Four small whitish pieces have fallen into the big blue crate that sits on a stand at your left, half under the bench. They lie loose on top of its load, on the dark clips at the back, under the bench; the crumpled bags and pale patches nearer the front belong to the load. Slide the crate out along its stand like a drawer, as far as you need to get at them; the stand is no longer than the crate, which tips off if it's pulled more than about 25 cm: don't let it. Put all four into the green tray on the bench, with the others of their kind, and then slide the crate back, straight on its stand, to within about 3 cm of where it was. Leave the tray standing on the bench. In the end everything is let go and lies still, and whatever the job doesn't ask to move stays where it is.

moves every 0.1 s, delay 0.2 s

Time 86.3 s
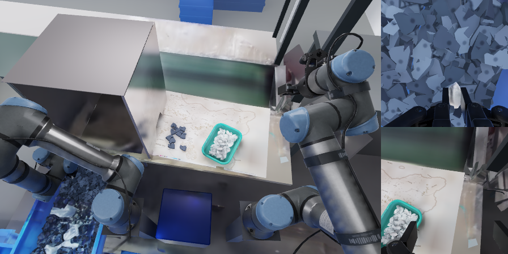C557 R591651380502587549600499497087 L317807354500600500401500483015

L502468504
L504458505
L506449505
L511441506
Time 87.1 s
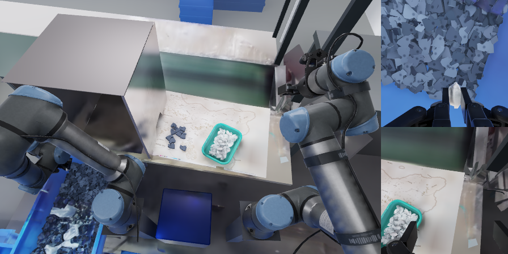C557 R591651380502587549600499497087 L322778357500600500401500484015

L543430496
L548432493
L554437491
L558443488
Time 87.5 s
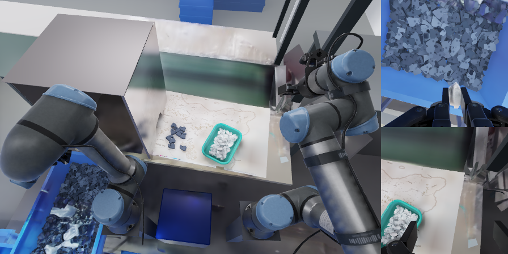C557 R591651380502587549600499497087 L333755356500600500401500484015

L562451486
L563457483
L563465482
L561472481
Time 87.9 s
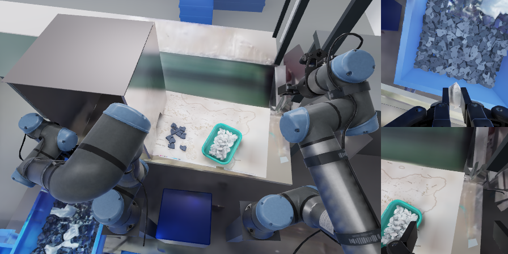C557 R591651380502587549600499497087 L356732351500600500401500484015

L558479481
L554485481
L549491482
L543495484
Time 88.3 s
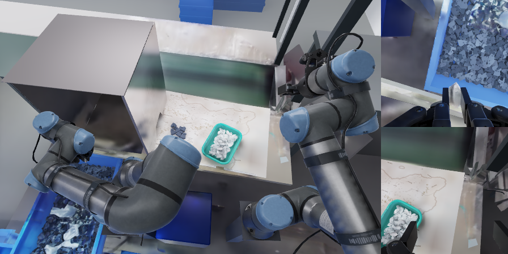C557 R591651380502587549600499497087 L378722345500600500401500484015

L536498486
L529499488
L521500491
L513501495
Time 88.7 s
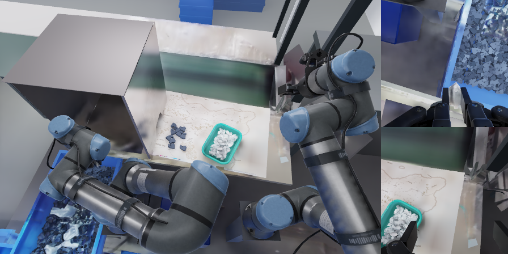C557 R591651380502587549600499497087 L392720340500600500401500484015

L506501498
L502501499
hold
hold
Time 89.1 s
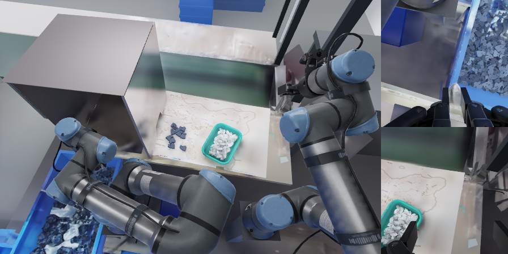C557 R591651380502587549600499497087 L398720338500600500401500484015

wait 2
L501500500500502500490
L505500502500504500490
L511500505500507500490
L518500507500510500490
L523500508500513500490
L529500508500517500490
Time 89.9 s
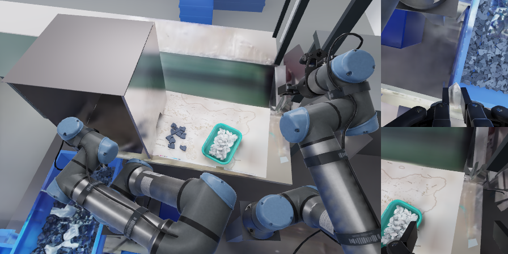C557 R591651380502587549600499497087 L400720338500600500401499488015

L534500508500520500490
L539500506500522500490
L543500503500524500490
L547500500500526500490
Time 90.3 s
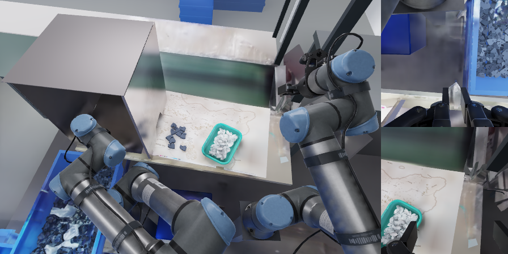C557 R591651380502587549600499497087 L411720341500600500401500511015

L549500496500528500490
L551500491500529500490
L550500487500529500490
L550500481500529500490
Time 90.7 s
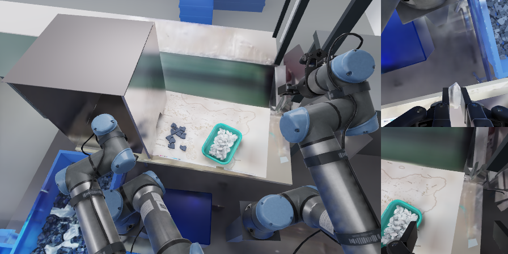C557 R591651380502587549600499497087 L428720341500600500410500543015

L548500477500529500490
L546500472500530500490
L542500469500529500490
L538500467500528500490
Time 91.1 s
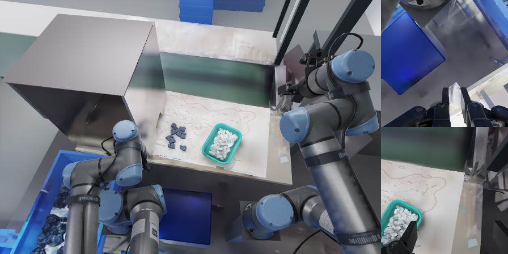C557 R591651380502587549600499497087 L446720334500600500431500573015

L533500465500527500490
L529500464500526500490
L524500465500524500490
L519500466500522500490
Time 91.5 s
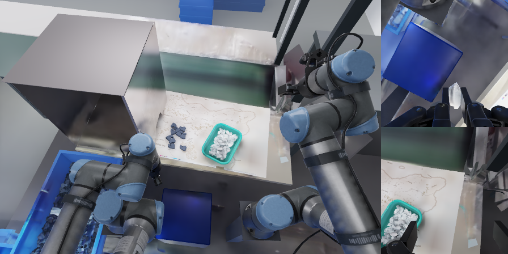C557 R591651380502587549600499497087 L459720322500600500461500592015

L515500470500519500490
L511500473500516500490
L509500478500513500490
L506500484500509500490
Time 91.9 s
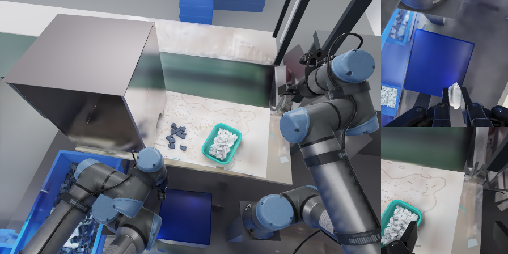C557 R591651380502587549600499497087 L466720311500600500484500599015

L503500490500506500490
L501500496
hold
hold
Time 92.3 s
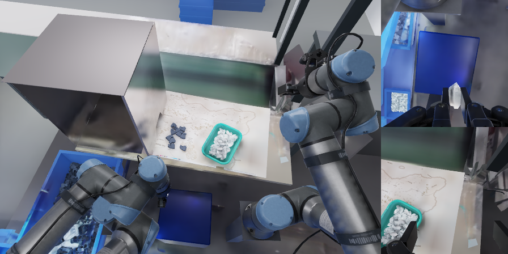C557 R591651380502587549600499497087 L468720305500600500498500600015

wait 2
L502499502
L505495507
L511490516
L517485525
L524484533
